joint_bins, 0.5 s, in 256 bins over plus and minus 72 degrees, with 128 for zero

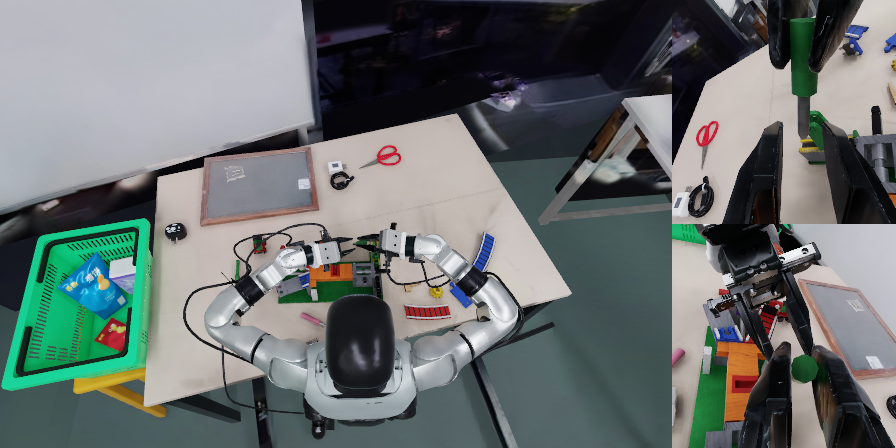R joints -58 -68 42 -16 60 12 36, 297 -14 246, 25 93 -27, 93 -15 34, 13. L joints -57 72 -52 -20 -47 5 -25, 309 15 211, 38 -88 -29, -84 -20 -50, 21. Camera -153 31 1095, 51 2 -86, -1 -100 -2

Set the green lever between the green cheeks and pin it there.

128 128 128 128 128 128 128 0 130 133 130 127 126 125 126 68
